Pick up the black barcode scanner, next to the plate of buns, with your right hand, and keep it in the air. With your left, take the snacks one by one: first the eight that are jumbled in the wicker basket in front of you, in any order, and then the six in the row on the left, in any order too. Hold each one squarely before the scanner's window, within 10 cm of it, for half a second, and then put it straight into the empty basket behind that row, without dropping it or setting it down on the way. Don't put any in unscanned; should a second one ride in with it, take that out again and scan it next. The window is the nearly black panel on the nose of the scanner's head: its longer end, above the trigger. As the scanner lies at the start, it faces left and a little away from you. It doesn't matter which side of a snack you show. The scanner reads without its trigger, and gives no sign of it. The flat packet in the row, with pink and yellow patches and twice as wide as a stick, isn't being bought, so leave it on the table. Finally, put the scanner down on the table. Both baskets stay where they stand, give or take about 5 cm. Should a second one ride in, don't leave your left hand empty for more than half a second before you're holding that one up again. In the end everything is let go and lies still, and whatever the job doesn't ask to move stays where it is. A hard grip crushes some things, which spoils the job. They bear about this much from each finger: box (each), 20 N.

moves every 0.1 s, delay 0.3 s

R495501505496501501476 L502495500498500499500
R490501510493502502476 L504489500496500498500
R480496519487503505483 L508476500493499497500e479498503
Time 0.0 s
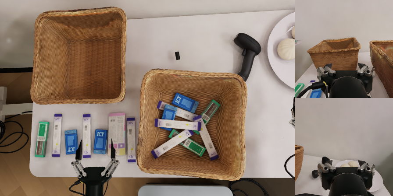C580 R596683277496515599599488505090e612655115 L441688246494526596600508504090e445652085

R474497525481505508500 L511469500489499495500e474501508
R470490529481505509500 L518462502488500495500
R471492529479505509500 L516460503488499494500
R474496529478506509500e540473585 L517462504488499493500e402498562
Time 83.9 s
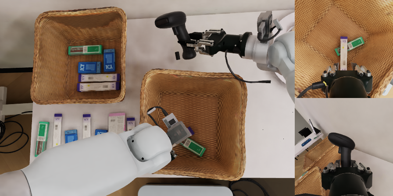C580 R506682320413540530549553569035e590615217 L492710237509600495556491417043e426571220

L498498503
L499498503
L500499503
L500499502
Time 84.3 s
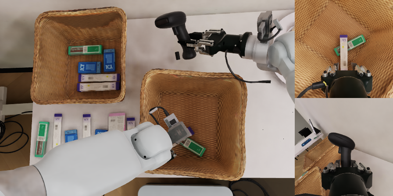C580 R506682320413540530549553569035e590615217 L492715237508599494553490416043e430572222

L500499502
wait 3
L501503501501500500500
L501506502501500499500
L501505499e514492503
L501506498500499499500e518490503
L500506502
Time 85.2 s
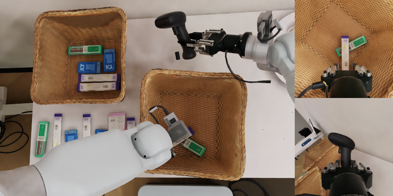C580 R506682320413540530549553569035e590615217 L492715238508600495554492416043e431571222

L499505500
L501506499501500499500
L502507499e507500502
L500507497e508499502
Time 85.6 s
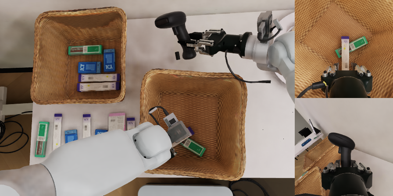C580 R506682320413540530549553569035e590615217 L492717238509599496554492416043e435570223

L500506498
L501506500
L501506498
L501507498
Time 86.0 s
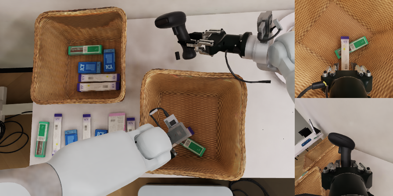C580 R506682320413540530549553569035e590615217 L493719238510599497554492416043e437570223

L501508498
L500506498500500500495
L499503498500500500495
L500501499500500500492
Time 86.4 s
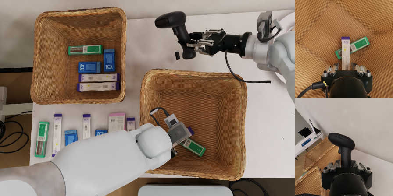C580 R506682320413540530549553569035e590615217 L493721239510599497554492416043e438571224

L500501498500500500492
L500502498500500500492
L500502498500500499492
L500501499500500500492
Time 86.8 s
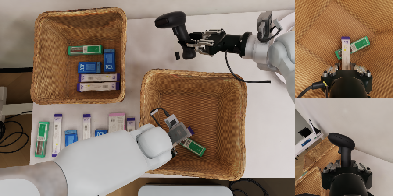C580 R506682320413540530549553569035e590615217 L493722239510599497554492416037e438572224

L499500499499500500492
L500500500500500500492
L500500501500500500495
L500500500500500500495
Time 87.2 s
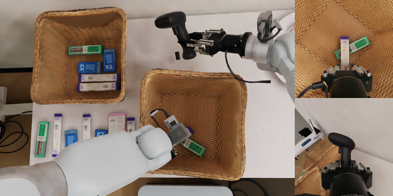C580 R506682320413540530549553569035e590615217 L494722238510599497554492416027e438573224

L500500500500500500506
L499495500
L499489500
L498472503
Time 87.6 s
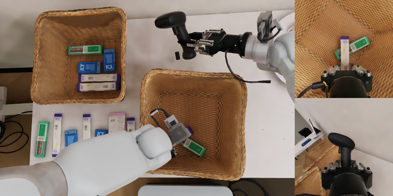C580 R506682320413540530549553569035e590615217 L494722238510599497554492416027e438573224

L498458506501500499500
L500443511503499495500
L500436512503499493500
L500434517505499491500e473452472
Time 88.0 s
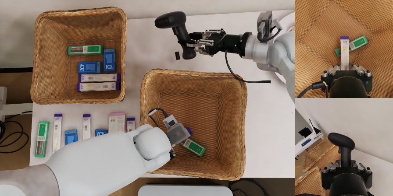C580 R506682320413540530549553569035e590615217 L492715238510599497554492416027e435567222

L501434521507498488500e472455468
L495441531508497487500
L492447539508497486500
L490456549508497484500
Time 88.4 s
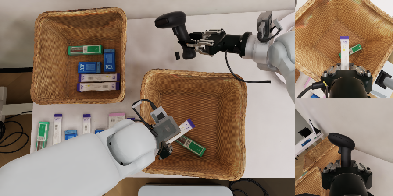C580 R506682320413540530549553569035e590615217 L493691244521598502555490417027e425550213

L488463558509496483500
L485473563509495484500
L484480564509496484500
L484485566508496484500
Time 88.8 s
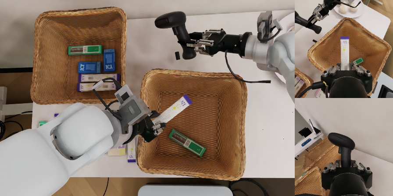C580 R506682320413540530549553569035e590615217 L490671260542590514555487417027e411545203

L483488568508496485500e488540509
L484490568508496487500e494543513
L485490568507496487500
L490494560506497490500
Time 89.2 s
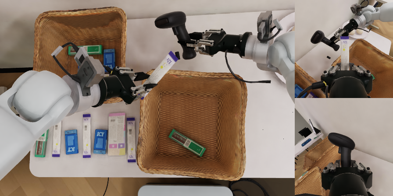C580 R506682320413540530549553569035e590615217 L486663286561575526555484418027e404554203

L494498552504497492500
L499501533502498495500
L501503520502499498500e506519507
L503501508e501511502
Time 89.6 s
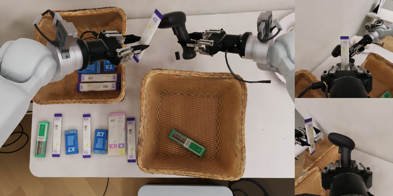C580 R506682320413540530549553569035e590615217 L482660310572561534555481419027e406569209

L502499503
L501498501
L502498501
L502498500
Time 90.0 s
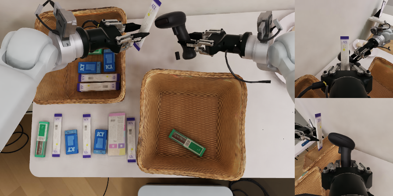C580 R506682320413540530549553569035e590615217 L482661317573558536556481419027e409575212

L502498500
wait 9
L493500497500501502500
L487500494500502503500
L467504490501504508500
L452509486501507513500
